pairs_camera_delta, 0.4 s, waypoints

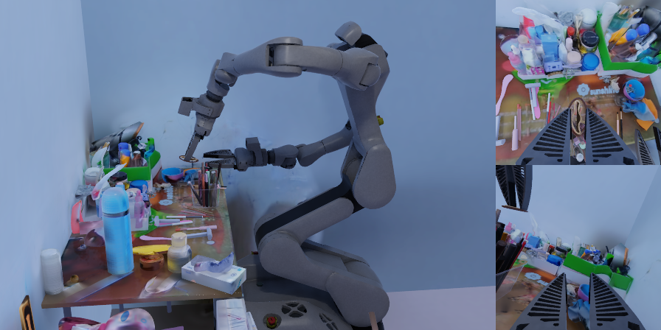R -159 -22 2171, -98 4 -21, -19 -66 72, 41. L -210 -35 1930, -39 79 47, 0 -51 86, 25. Camera 838, 0 -94 -34

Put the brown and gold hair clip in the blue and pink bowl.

R: position x=+0 y=+1 z=+0 rotation rx=+0.0 ry=-0.1 rz=+0.0 grip=+1 | L: position x=-13 y=-33 z=+144 rotation rx=+8.7 ry=-6.4 rz=-1.7 grip=-5
